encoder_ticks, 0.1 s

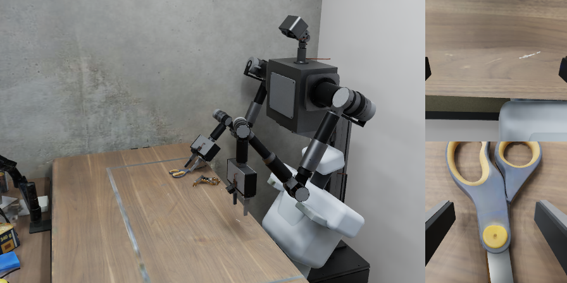R joints 113 -88 -119 -107 -4 83 21, 501 -124 25, 71 11 -69, 16 -99 0, 51. L joints -118 -88 101 -112 -10 138 -18, 474 420 86, 1 0 -100, 3 -100 0, 82. Camera 1040 1675 840, -32 -88 -34, -94 34 0
3331,1041,696,832,2004,2988,2285,51,707,1043,3199,769,1938,3623,1839,82

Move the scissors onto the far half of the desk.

3326,1043,695,839,2002,2977,2293,49,707,1043,3199,769,1938,3623,1839,82
